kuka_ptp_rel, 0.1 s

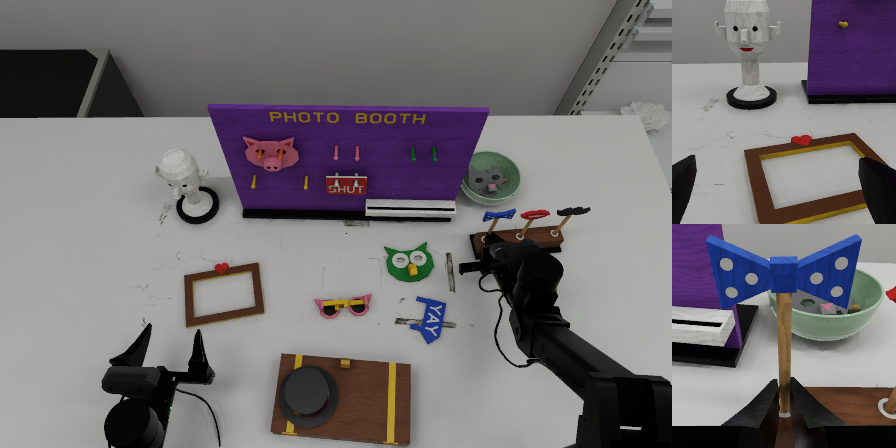R joints -1 95 40 33 -10 -4, 450 -299 64, 93 11 -35, 12 -99 0, 6. L joints -1 1 0 -3 1 0, 241 299 99, 99 -4 -11, -4 -100 2, 88. Camera 5 0 908, 49 1 -87, 1 -100 -1

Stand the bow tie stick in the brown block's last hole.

R: PTP_REL {A1 0.02, A2 0.43, A3 -0.23, A4 0.65, A5 0.02, A6 0.01}
R: GRIP(0.0)
